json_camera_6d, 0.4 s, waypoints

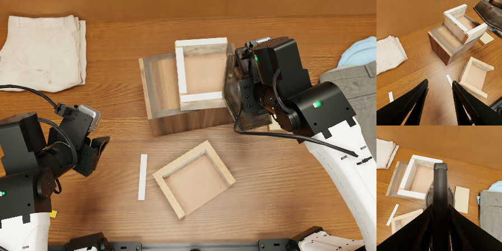R 138 -90 685, -13 -29 95, 96 -26 6, 26. L -198 22 685, 35 -34 87, 88 45 -18, 46. Camera 907, -1 -35 -94
{"right": {"position": [0.138, -0.090, 0.685], "rotation": [-0.231, -0.920, -0.315, 0.963, -0.262, 0.057], "gripper": 0.026}, "left": {"position": [-0.198, 0.022, 0.685], "rotation": [0.331, -0.829, -0.451, 0.876, 0.448, -0.178], "gripper": 0.046}}

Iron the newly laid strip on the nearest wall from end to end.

{"right": {"position": [0.143, -0.090, 0.685], "rotation": [-0.262, -0.914, -0.309, 0.952, -0.297, 0.074], "gripper": 0.000}, "left": {"position": [-0.198, 0.022, 0.685], "rotation": [0.331, -0.828, -0.453, 0.876, 0.448, -0.179], "gripper": 0.046}}
